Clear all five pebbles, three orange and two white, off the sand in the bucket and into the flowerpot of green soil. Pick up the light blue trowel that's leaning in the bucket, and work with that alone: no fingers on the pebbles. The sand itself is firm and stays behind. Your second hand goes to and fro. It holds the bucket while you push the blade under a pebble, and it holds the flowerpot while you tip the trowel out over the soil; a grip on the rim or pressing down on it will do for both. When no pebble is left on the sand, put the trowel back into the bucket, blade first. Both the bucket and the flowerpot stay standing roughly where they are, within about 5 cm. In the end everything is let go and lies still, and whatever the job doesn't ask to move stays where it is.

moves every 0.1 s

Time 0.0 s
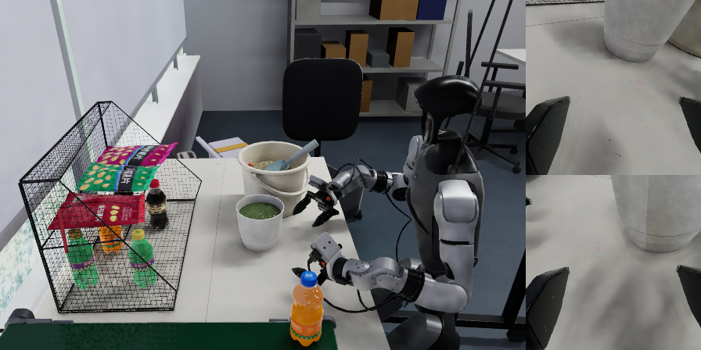C528 R528669504426536444442507581082e606658536 L526670466432531567564479574082e598660423

R509481504501504501484 L501480507496503502460
R517462508502507501484 L502460513492505504460
R524446510502509502490 L504446520491507505460
R526445512503509502500 L505448521490507504460
R527448514503510501500 L506456525491507502463
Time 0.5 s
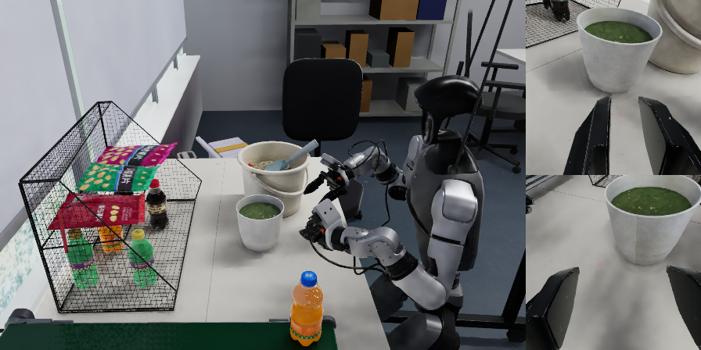C528 R534653507420535451449504586066e605658536 L526653473435531570571490570020e587658423

R527453517503510500500 L505462527491506500480
R526462524503511497500e502461549 L504470533493506499500
R529461524501508496500e543432571 L504476537493505498500e458473522
R526458528497508497500 L504486539495505497500
R518461525492508498500 L506490542497507496500
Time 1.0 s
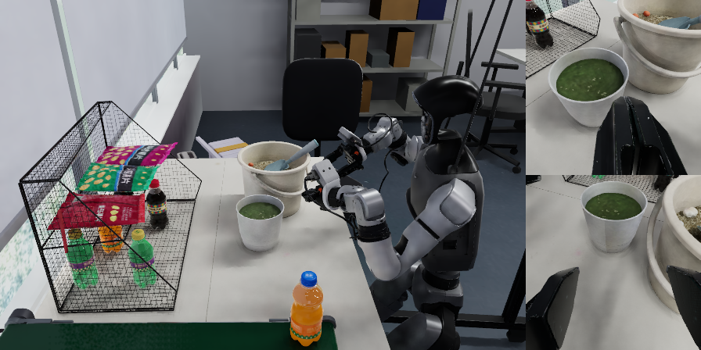C528 R546637519415542469463495593066e613636556 L526636490440535572577499564000e565648435

R507465522491507503500 L502492536498505498500
R504467531496508505500 L500492535498504499500
R502466535498508506500 L499492537498503499500e487483517
R503471539499509504500e516489497 L497491538499502499500e488481514
R505477542501509501500 L497492538499503499500
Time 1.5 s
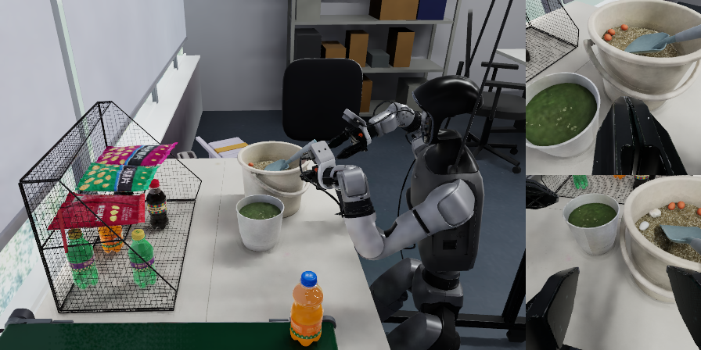C528 R549627531412541475472499596066e627622557 L527632506445537575580500560000e560641445

R506479543501509500500 L499491540500503498500
R506483542501509499500 L497490536500502500500
R504489533500507499500 L496493524e494484509
R504490527500506500500 L495495518e494485505
R503491525500506500500 L497494518500501500500
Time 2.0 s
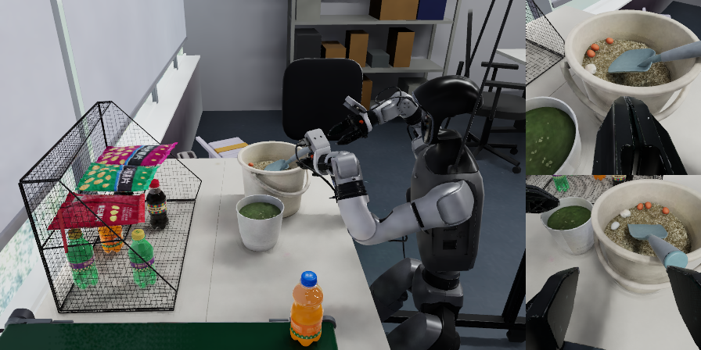C528 R551622543411542482479499598066e628621557 L526630518447538576582500558000e557635451

R503491525500506500500 L499492519
R503492522500505499500 L499493516
R503493519501505499500 L497493512
R502494517501504500500 L497493510501500500500
R502494515500504500500 L497493509
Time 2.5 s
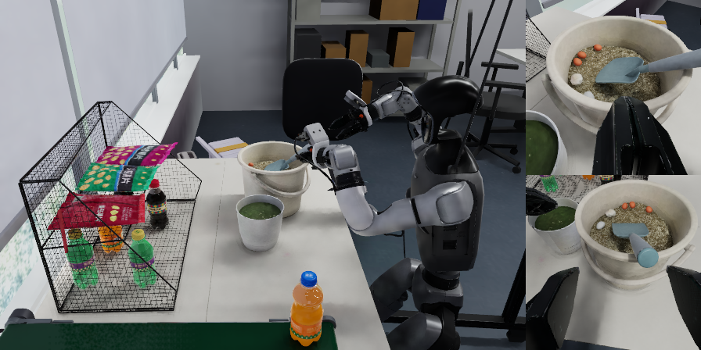C528 R552621549411543485483499599066e628620557 L526628524449539577583499556000e556632455

R502494515500504500500 L497493509
R502494514500504500500 L498492509500500501500
R502495514500504500500 L497493508
R501496511500503500500 L498494504
R501497508 L498495502
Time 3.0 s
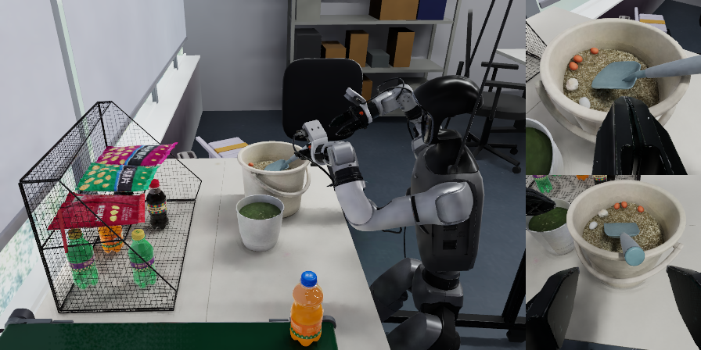C528 R553620553411543487485499599066e628620557 L526628527450539577583499555000e556630457

R500497506 L499494501
R500497505 L499494501
R501497505 L498494501
R501497505 L499494501
R501497505 L498494501
R500498505 L499493501
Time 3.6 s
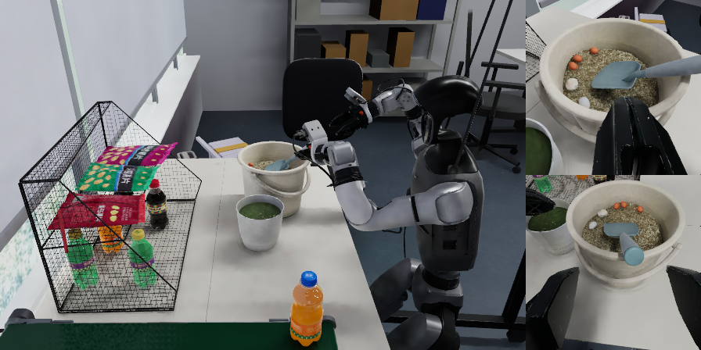C528 R553619553411544487485498599066e628620557 L526628527450539577583499555000e556630457

R500498505 L499494501
R500498505 L499494501
R500497505 L499494501
R500497505 L499494501
R500498505 L499494500
R500498505 L498495500
R500498505 L498496500
R500498505 L498497500
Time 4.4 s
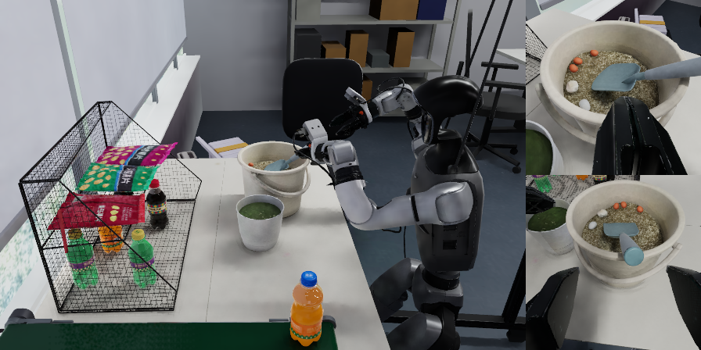C528 R553619553411544487485498599066e628620557 L526627528449539577583499555000e556630457

R500498505 L499497500
R500498505 L499497499
R500498505 L499497499
R500497504 L499497500
R500497504 L499497500
R500498503 L499497499
R500498503 L499497499
R500498503 L499497499
R501498503 L499497500
R500498503 L499497500
R500498503 L499498499
R500498503 L499498499
R500498503 L499498499
R500498503 L499498499
R491509505499499496500 L498509506
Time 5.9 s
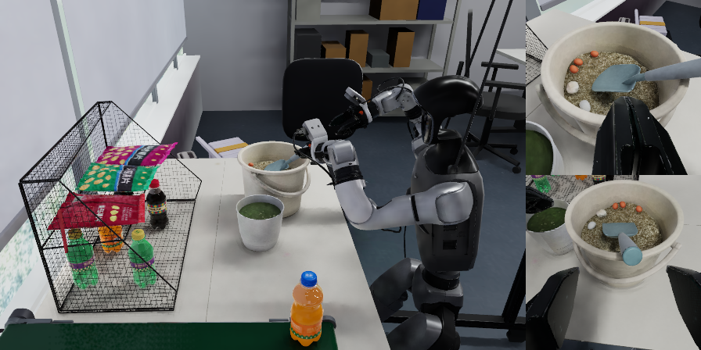C528 R553620553411544487485499599066e627619557 L526627528449539577583499555000e556630457

R481521507498497492495 L496520513498500499500
R476527509497496490495 L495527516497499498500
R473528508497497491500 L496530514496499498500
R471527505498498493500 L496530512497499499500
R479518504499500496500 L497522507
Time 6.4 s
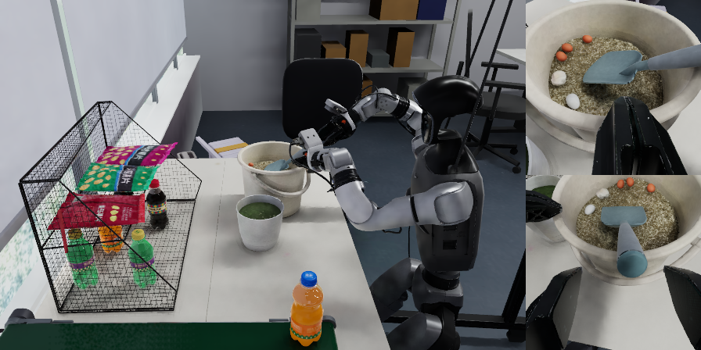C528 R542631554419555480479503598062e621613558 L525638533450543575583499556000e558632460

R480515502 L498520504
R476513498 L500520502
R479509497499501502492 L501516501
R487504501498502502492 L502516499497500499500
R494499503498502502460 L502515498496500498500
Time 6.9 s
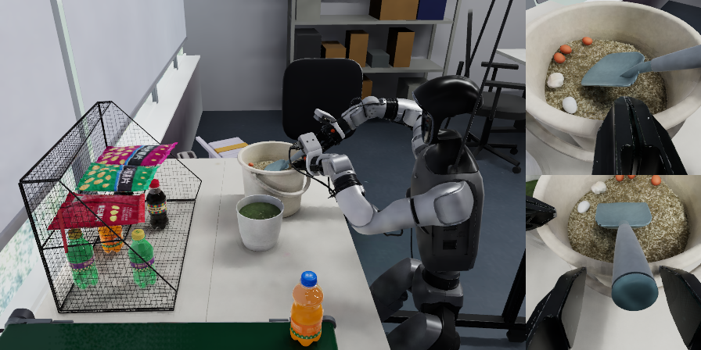C528 R536637553420557480479505598055e617609559 L524639535448538577582499557000e559635459

R496495503499501502460 L502515498496500498500
R497493502500501503460 L502515497495500498500
R497493502500501502477 L502515497495500498500
R497492502500501502477 L502515497495500498500
R497492501500501502477 L502515497495501497500
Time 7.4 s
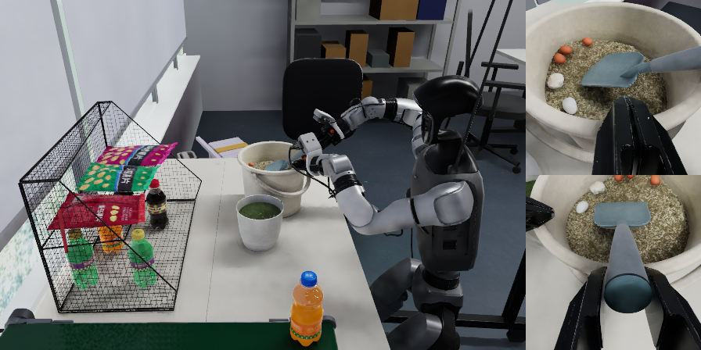C528 R536638553420557480480505598024e617608558 L524639535448538577582499557000e559635459

R498485502 L502515497495501497500
R498477502 L502515497495500497500
R497470502498503503490 L503515497496500498500
R496469502497504504490 L502515497496500498500
R497475502496504503490 L503515497495501497500
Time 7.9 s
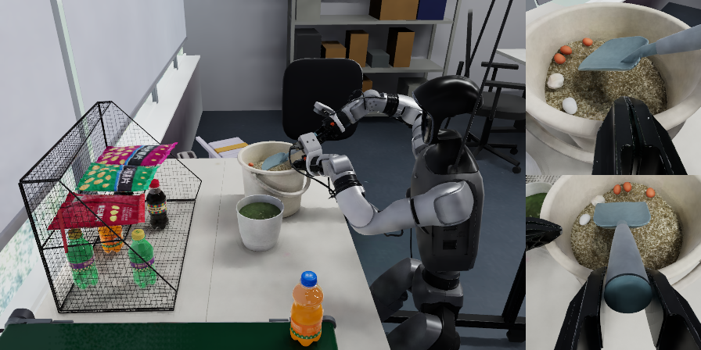C528 R535631553419556481482507598024e616608558 L524639535448537577582498557000e559635459

R497483504493508503490 L502515497495501497500
R496489504490512504490 L502515497495501497500
R495494504487515505490e502516503 L502515497495500497500
R495497502486516506490e495537505 L503515497495500497500
R497503501489511503490 L502515497495500498500
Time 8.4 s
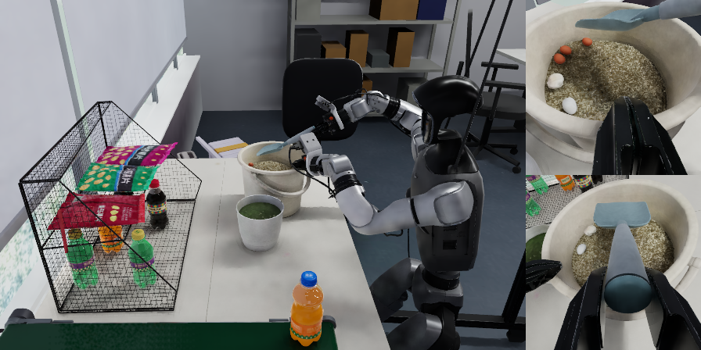C528 R533627556412546490500523597024e616614559 L524639535448538577583499556000e559635459

R501516500494506497490 L502515497495500498500
R502514502499503497490 L502515497495501497500
R500506500498503501490 L503515497495501497500
R499503501498503502490e497516499 L503515498495501497500
R499500502499502502490e495515499 L502515497496500497500
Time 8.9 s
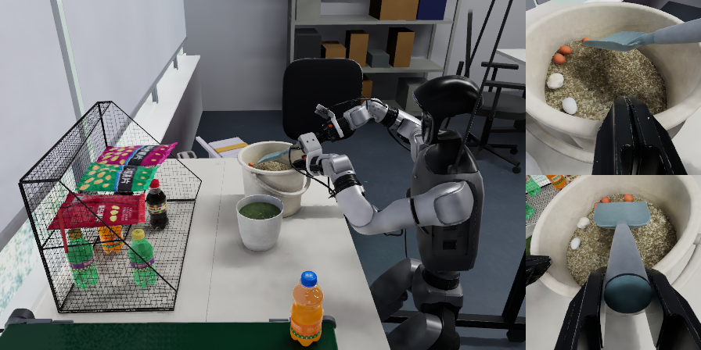C528 R533633555413548491506528596024e615621560 L524639535448538577583499556000e559635459

L502515497496500498500
R501499503 L502515497496500497500
R500496502 L502515497495500497500
R499495502 L503515497495500497500
R499495501 L502515497495500498500
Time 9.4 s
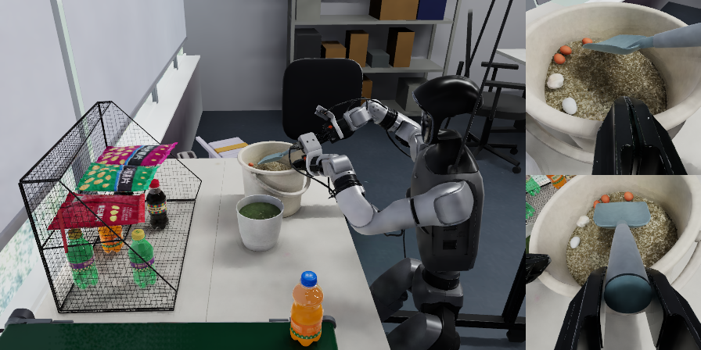C528 R533634556413549492506528596024e614623559 L524639535448537577582499557000e559635459

R499495501 L502515497495501498500
R499495501 L502515497495501497500
R499495501 L503515497495501497500
R499494502 L503515497495500497500
R499494502 L503515497495500497500
R500494502 L502515497495500498500
R500494502 L502515497495501497500
R499494502 L502515497495501497500
R499494502 L503515497495500497500
R499494501 L502515497496500498500
R499494502 L502515497496500498500
R499494502 L503515498496501497500
R500494502 L502515497495500497500
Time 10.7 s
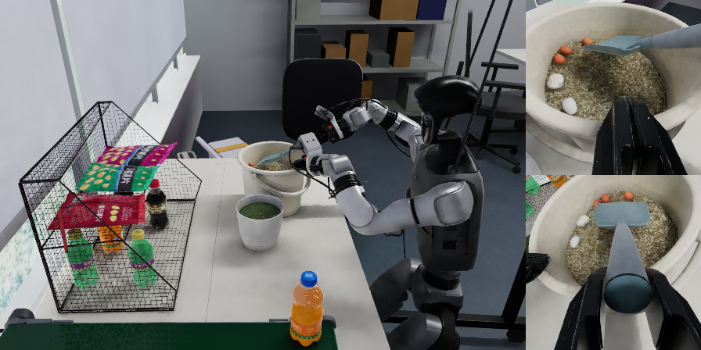C528 R533634556413549492506528596024e614623559 L524639535448537577582499557000e559635459

R500494502 L502515497495500497500
R499494502 L502515497495500497500
R499494501 L502515497495500497500
R499494501 L502515497495500497500
R499494502 L502514497495501498500
R499495502 L502514497496501498500
R499494502 L502514497496501498500
R499494502 L503514497496501497500
R499494502 L502514497496500497500
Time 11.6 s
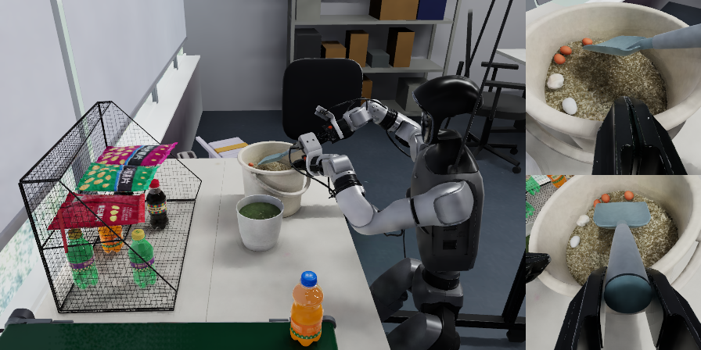C528 R533634555413549492506528596024e614623559 L524639535448537577582499557000e559635459

R499494502 L502514497496500497500
R499494502 L502515497495500498500
R500495502 L502515497495500497500
R500496501 L502515497495500497500
R500497501 L502515497496501497500
L502514497496501498500
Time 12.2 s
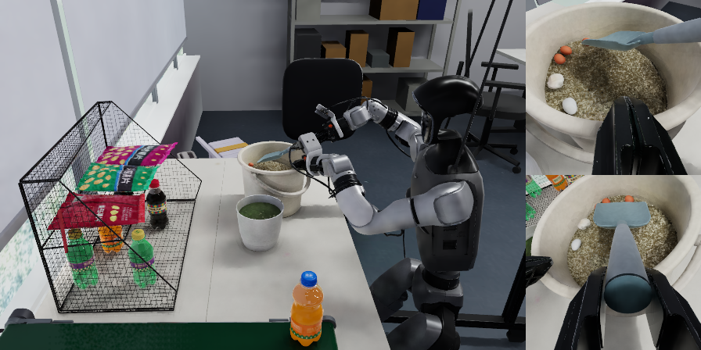C528 R533633556412548492506528596024e614623559 L524639535448537577582499557000e559635460

L502514497496500498500
R497502500499500498490 L502514497496500497500
R494505499499499497490 L502514497496500497500
R492509499498499495490 L502515497495501497500
R492510498497499494490e485502500 L502515497495500498500
R492508500498499496490e484506499 L502514497496500498500
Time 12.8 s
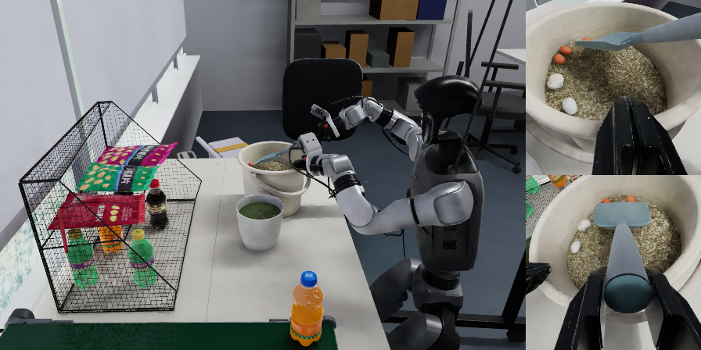C528 R530633555414550490505529596024e610622560 L524639535448537577582499557000e559635460

R494510501499499496490 L502514497496500498500
R495511504501501496490 L503514497496501497500
R493506503 L502515497495501497500
R492504503e487508498 L502515497495501497500
R492503503e485509497 L502515497495500498500
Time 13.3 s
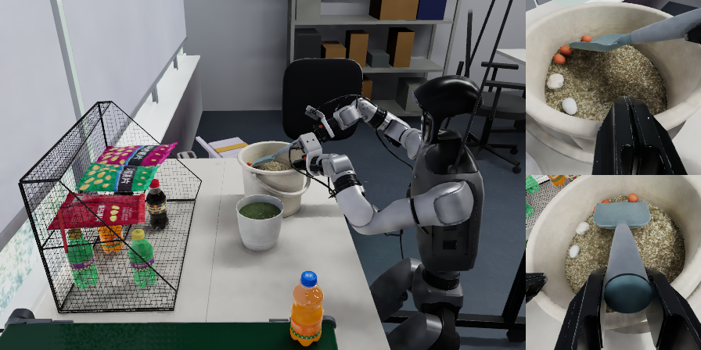C528 R526635556415551489506530595024e605623559 L524639535448538577582499557000e559635460

R493504503 L503514497496500498500
R494502504 L502514497496500498500
R493502503 L503514497496501497500
R491501503 L502514497495501497500
R498505502502498504490e499512498 L502514497495501497500
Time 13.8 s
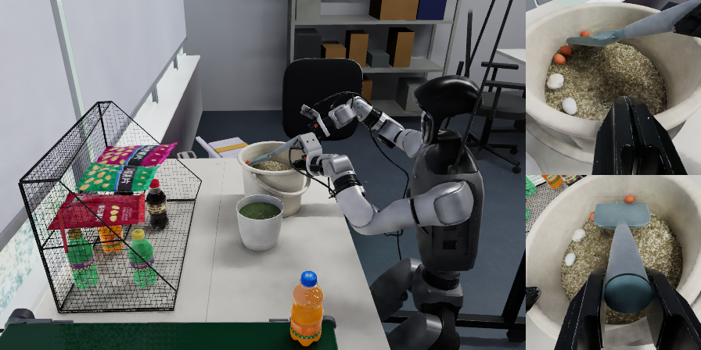C528 R523635557415552490506529595024e602625559 L524639535448537577582499557000e559635459

R504509501505496509490e512521498 L502515497495500498500
R507503502508495515490 L502514497496500498500
R506493502511495517490 L502514497496500498500
R504492502511495517490 L502514497496501497500
R503490502511495518490 L502514497496500497500
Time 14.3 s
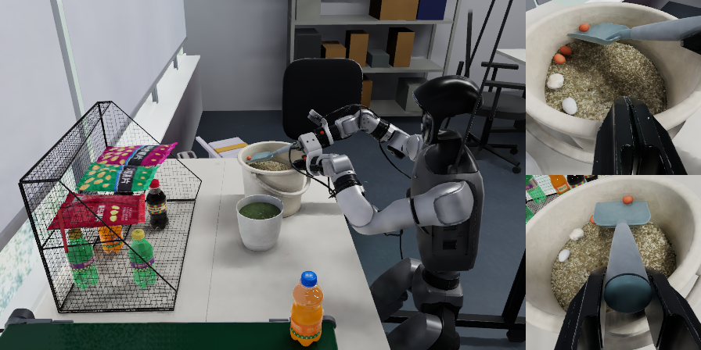C528 R526637559407536489496520598024e609633557 L524639535448538577582499557000e559635460

R503490501511495519490 L502515497496500497500
R503490501511495520490 L502514497496500498500
R506486499511495520490 L502514497496500497500
R508481498512495519490 L502515497496500497500
R506483497508497513490 L502515497495500497500
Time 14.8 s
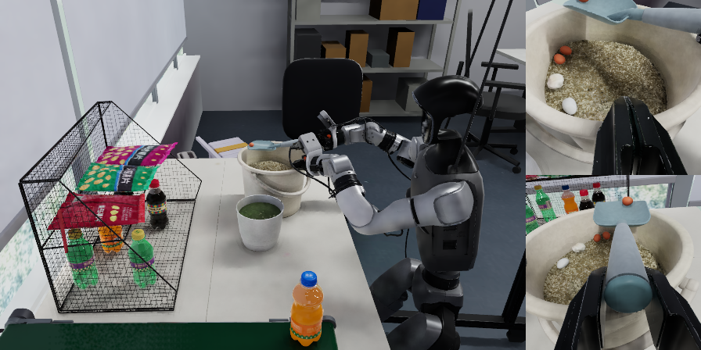C528 R529634560402513487487505599024e616639554 L524639535448537577582499557000e559635459

R503489496505498507490 L502514497495500498500
R501495496502499503490 L502514497496500498500
R500498497 L502514497496501498500
R500498497 L502515497496501497500
R500499497 L502515497495501497500
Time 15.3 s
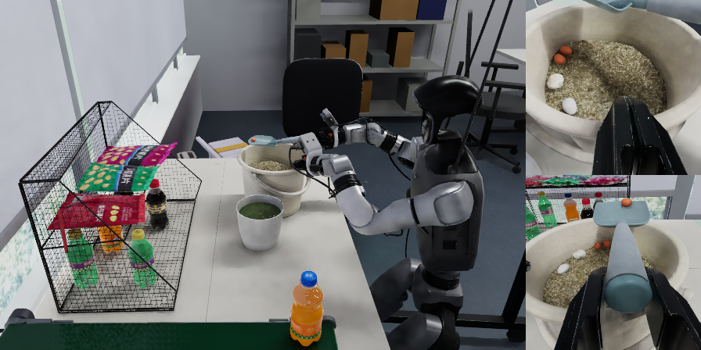C528 R529632560401510486486501599024e617640554 L524639535448537577582499557000e559635459

R500499497 L502514497496500497500
R500499497 L503514497496501497500
R500499497 L502514497496500498500
R500499497 L502514497495500498500
R500499497 L502514497495500498500
L502515497496501497500
L502515497496501497500
L502514497496500497500
L502514497496500497500
L501500494495499498500
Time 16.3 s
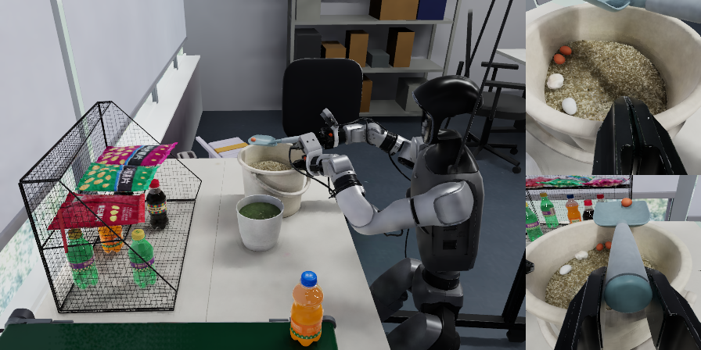C528 R529632559401509486486501599024e617640554 L524639535448538576582499557000e559634459

L499485490495498498500
L499482491497498497500
R500500494501493498490 L493478482501494498500
R499498488501486497490 L488477473503490500500
R499499491501489498490 L491481479503492501500
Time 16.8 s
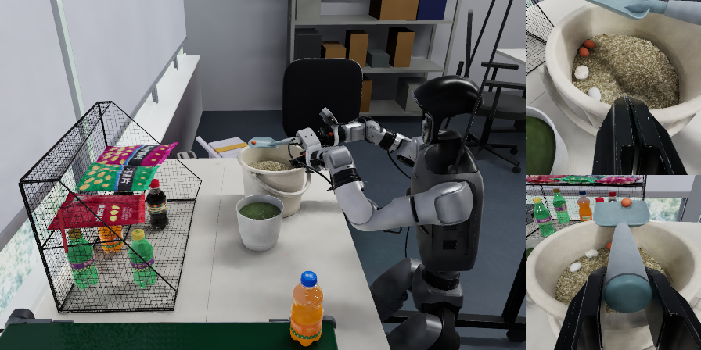C528 R529631556403511477476500597024e616638555 L521635527443544569577500563000e557632458

R499499492500490498490 L490490477502492501500
R499499490501489498490 L487496471502490501500
R498499491501488497490 L486497468502489501500
R499499491501488498490 L487499467502490501500
R499499491501488497490 L486501466502491501500
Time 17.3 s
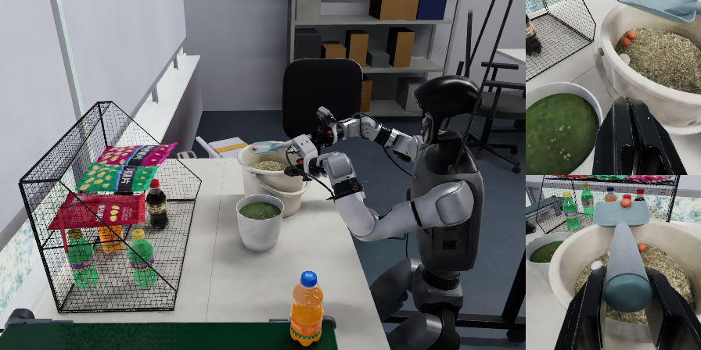C528 R529630551409513460459499591024e613634557 L515636514433544560567500574000e558636453

R499499491501488497490 L486503467502492501500
R499499490501488497490 L487505469502494501500
R500500489501488497490 L487508469502495501500
R500499489502489497490 L487509470503496502500
R501499484503491496490 L487511473503496502500
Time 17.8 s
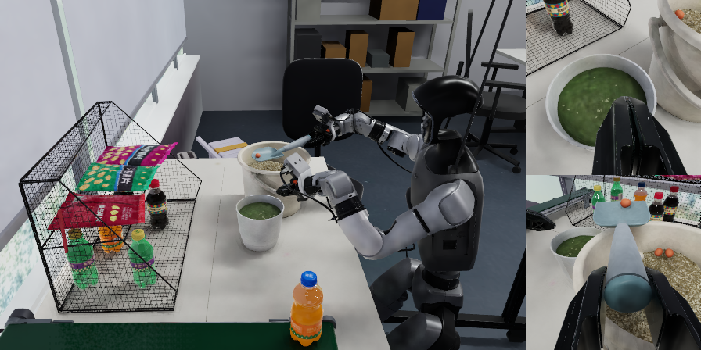C528 R528629546419518445443498582024e608631558 L509643498429546553560500580000e559641442

R501499479503491494490 L487515474503496503500
R502499481503493495490 L490510482502498503500
R503498475503495494490 L493513488502499503500
R505498468504497492490 L494518492502499503500
R507497459506498490490 L495527493501499503500
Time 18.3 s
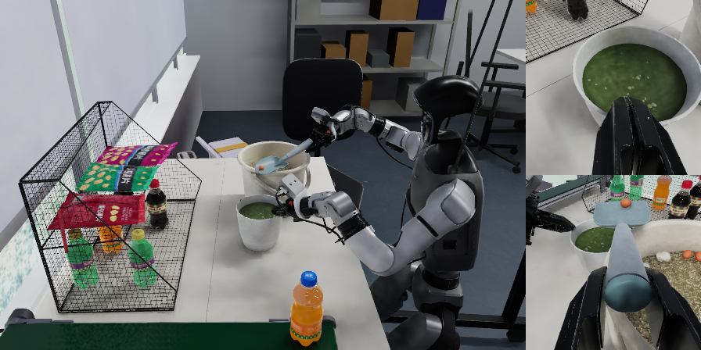C528 R530629535425529440437498577024e606627559 L506653491427545551557498582000e563645435

R507498457506499490490 L496527498501500503500
R506500470504499492490 L497519500
R502514483506499489490 L500517498
R497523494508501487490 L503516497496500497500
R496525497508501488490 L503516496496500497500
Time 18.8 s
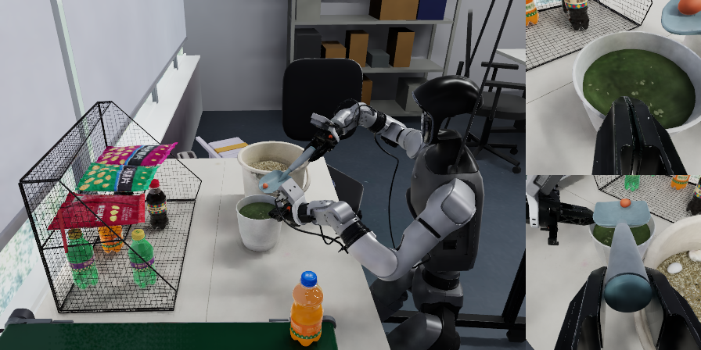C528 R531632523432545442435498576024e602623559 L505654492424537553557498582000e565647433

R494519498509502485490 L503515496496499497500
R491510498512502483490 L503515496497499497500
R493507501509503486490 L503515496497500496500
R497511505506504487490 L504516497496500496500
R497506504504503490490 L504516496496500496500
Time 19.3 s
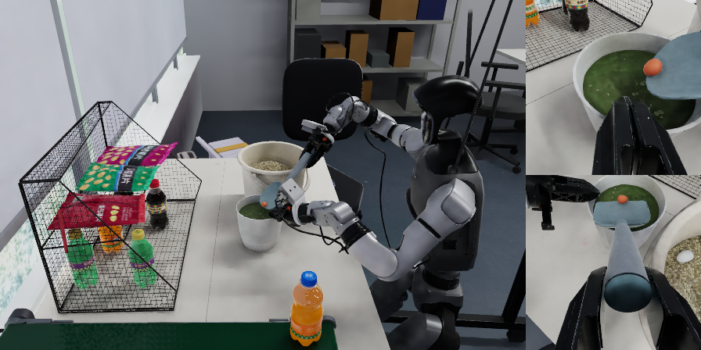C528 R528634521441563449434499575024e593617557 L504654492424537553557498582000e565647433

R494496501504502493490 L504516496496500496500
R495498502504502492490 L504516497496500496500
R496499502504503492490 L503516496496500496500
R495497502504502493490 L504516496496500496500
R496498502503502494490 L504515496496500496500
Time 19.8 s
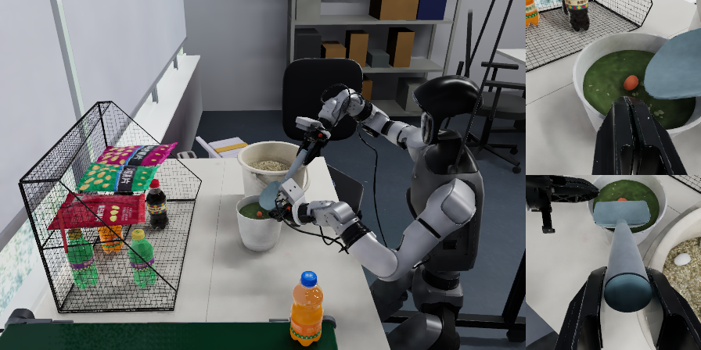C528 R527632520446570453434499575024e586613554 L504654492424537553557498582000e565647433

R497500504502503496490 L503515496496500496500
R499502503501502497490 L503516496496500496500
R499500503 L504516496496500496500
R498498502 L503515496496500496500
R497497502 L503515496496500496500
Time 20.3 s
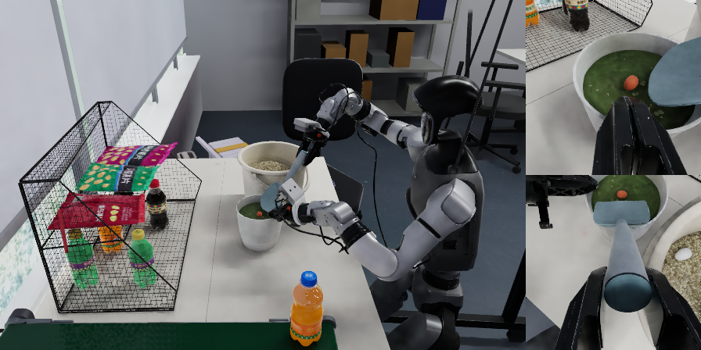C528 R527633520449573455434501575024e585611553 L504654492424537553557498582000e565647433

R497496502 L503516496496500496500
R498497502 L504516496496500496500
R498497502 L503515496496500496500
R498497502 L503515496496500496500
R498497502 L504515496496500496500
R497497502 L504515496496499496500
R497497502 L504515496496500496500
R498497502 L504516496496500496500
R498497501 L504517497496500496500
R498496501 L504516496496500496500
R500482513494501507490 L506496500496500496500
R503468524490501512490 L508476504496501496500
R504458532488502517490 L514463516498503496500
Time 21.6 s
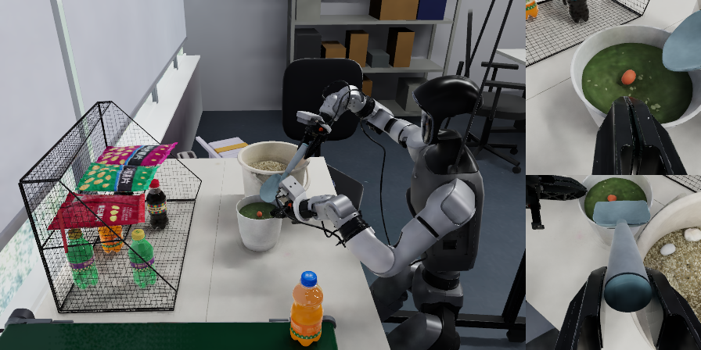C528 R528628527443567453436500577024e591610556 L506652492426543551557501582000e563645436

R504455530487502518490 L517452527502503500500
R503462528490503515490 L519462531502504500500
R502468525492504513490 L519471530501504500500
R502474524494505511490 L517477529501503500500
R503480526496508509490 L516479532501505500500
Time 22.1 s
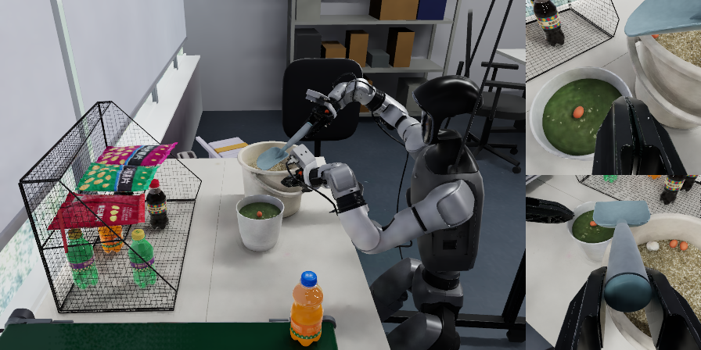C528 R530618539430552450441498581024e601609558 L514637506429543556562500578000e559640449

R503482527497510508490 L516481533501506500500
R502485526498510508490 L514484531500506500500
R501490524499510507490 L514488534500509499500
R501494522500511506490 L514491538500512500500
R500495518500510505490 L511493534501511500500
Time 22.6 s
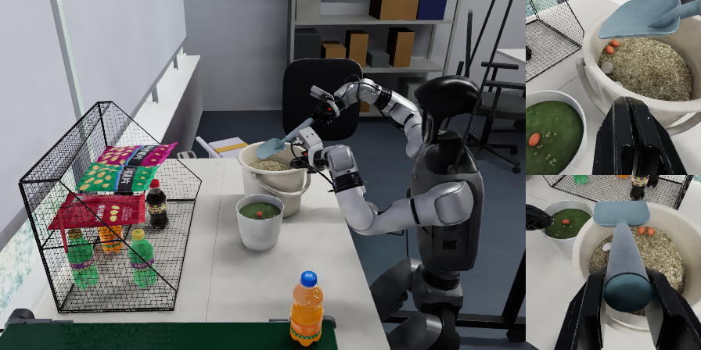C528 R531619550421549463455496589024e608607559 L521631521438544565572500569000e558633458

R499499512502508505490 L510499534501511501500
R498505510503507504490 L509503535501513501500
R498514507504506501490 L506510529501511501500
R497514505504506501490 L504514520501507501500
R497516504504505499490 L502513513501504501500
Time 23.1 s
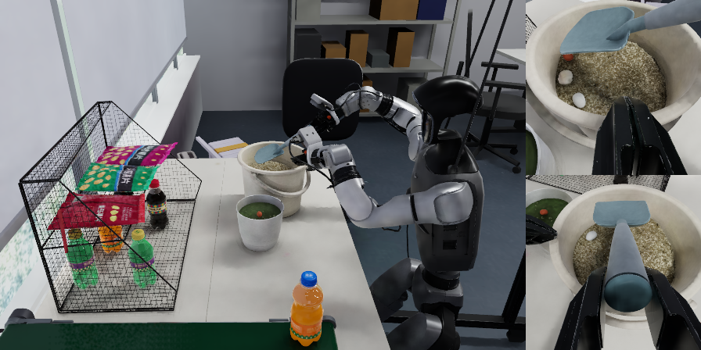C528 R531626553419551472463492593024e611611559 L524636532449545574582499557000e558631460

R498510503502503499490 L501506508501502502500
R499508504502503499490 L500505505
R499510504502503499490 L500507503
R499510503502503499490 L500507503
R498506503502503500490 L501505502
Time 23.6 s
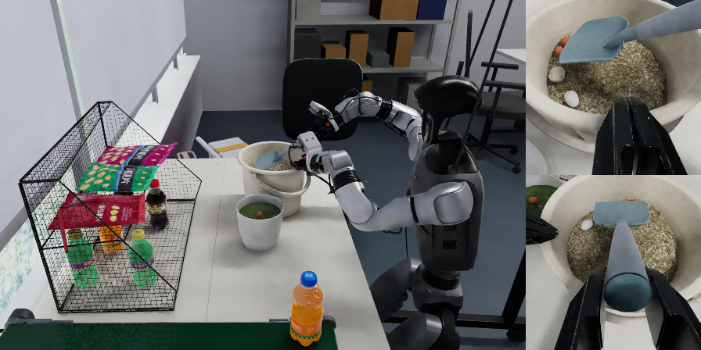C528 R531631553419553475465490593024e611613560 L524640534449543575582499557000e558633460

R499507504 L501508501
R499508504501502499490 L502511500
R499507504501502499490 L501513500
R498505504502502499490 L501515499
R499502504 L501515498497501498500
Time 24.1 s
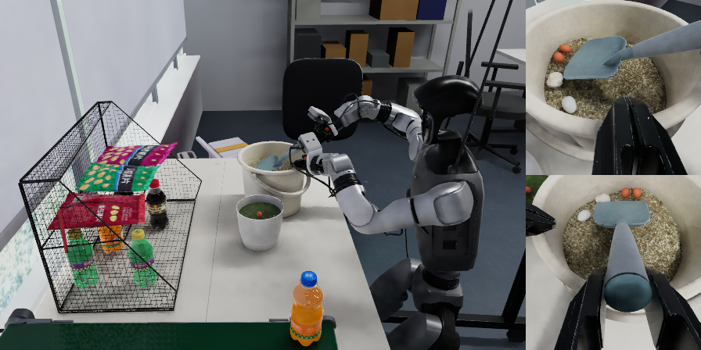C528 R531635553420556477466490594024e611614560 L524639535448538576582499557000e559634460

R499500504 L501514497497501498500
R499498504 L501514497496500498500
R499497504 L501513497496500498500
R499497504 L501514496496500498500
R499497504 L501514497496500498500
R498496503 L501514497496500498500
R498496503 L501514497496500498500
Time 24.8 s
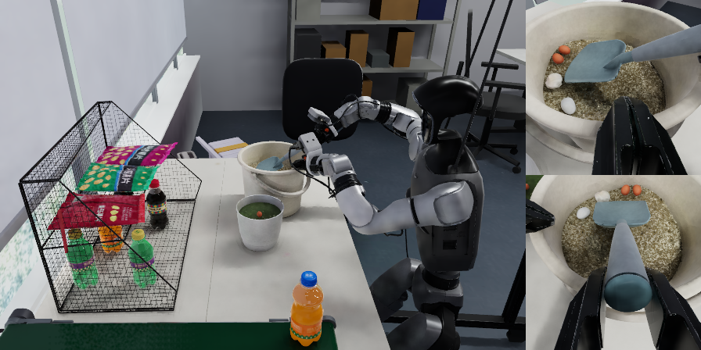C528 R530636553420556477466489593024e611614560 L524639535449538577583498556000e559635460

R499497503 L501513497496500498500
R499498504 L501514497496500498500
R499497504 L501514497496500498500
R499496504 L501514497496500498500
R499497504 L501514496496500498500
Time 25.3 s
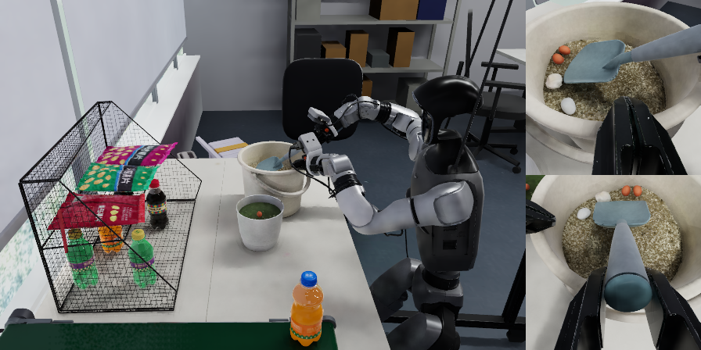C528 R531636553420556477466489593024e611614560 L524639535448537577583498556000e559635460

R499497504 L501514496496500498500
R499496504 L501514496496500498500
R499496504 L501514496496500498500
R499496504 L501514496496500497500
R499496504 L501514496496500497500
R499496504 L501514496495500497500
R499497503 L501514496495500498500
R499498502 L501515496495500498500
R499499502 L501514497495500498500
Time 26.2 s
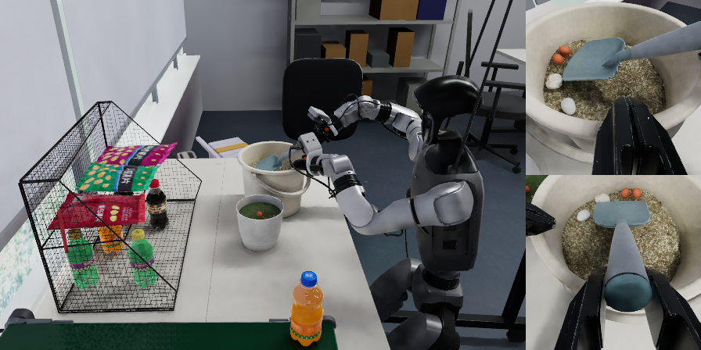C528 R530635553420555477466489593024e611614560 L524639535448537577583499556000e559635460

R500499502 L501514496495500498500
R500501502 L501514497496500498500
R500500502 L502513497496500498500
L501514497496500498500
L501514497496500497500
R497503504499502501490 L501514497496500497500
R495506506499503501490 L501514497496500497500
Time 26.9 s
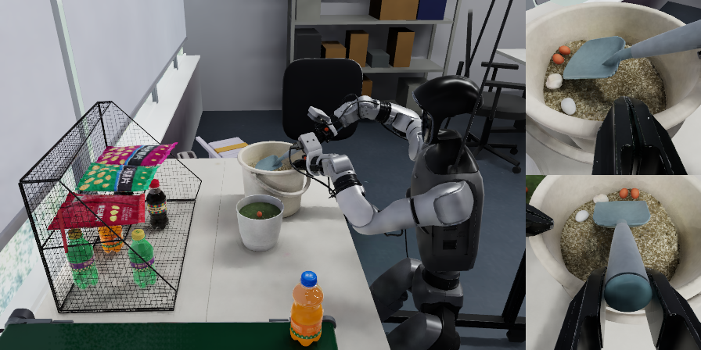C528 R530635553419555478467489594024e610614560 L524639535448538577583499556000e559635460

R493506504 L502514497496500498500
R493504502 L502514497496500498500
R493503500 L502514497496500498500
R493505500 L502514497496500497500
R493506500 L502514497496500497500
